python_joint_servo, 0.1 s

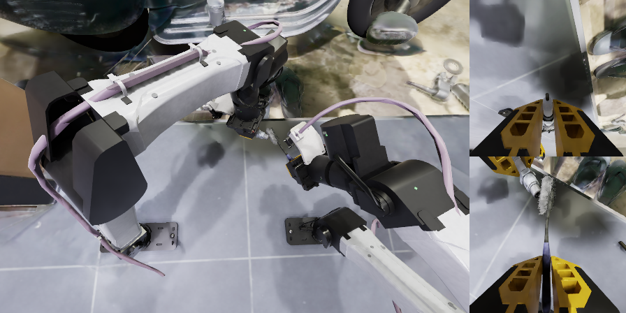R joints 22 45 36 -55 -5 -8, 170 -162 281, 37 26 -89, 53 -85 -2, 10. L joints -44 117 100 -71 12 -109, 267 -55 275, -10 -17 -98, 90 -43 -2, 11. Camera 57 2 734, 28 -3 -96, -3 -100 2
right.servo_j([0.391, 0.779, 0.621, -0.953, -0.084, -0.135])
right.gripper.move(0.010)
left.servo_j([-0.773, 2.045, 1.751, -1.234, 0.201, -1.897])
left.gripper.move(0.011)

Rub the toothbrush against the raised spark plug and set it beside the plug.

right.servo_j([0.454, 0.774, 0.627, -0.941, -0.033, -0.070])
right.gripper.move(0.000)
left.servo_j([-0.772, 2.039, 1.752, -1.234, 0.204, -1.897])
left.gripper.move(0.000)
